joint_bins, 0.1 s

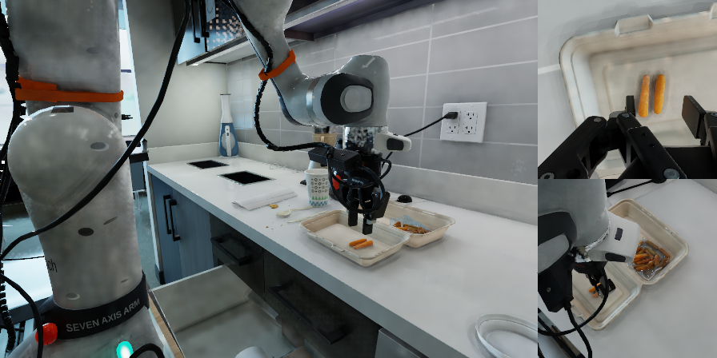R joints -7 5 -2 -137 0 142 6, 494 -71 59, 0 0 -100, 26 97 0, 47. Camera -20 -449 314, 57 79 -23, 81 -59 -3

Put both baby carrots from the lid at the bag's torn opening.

128 128 128 128 128 128 128 139
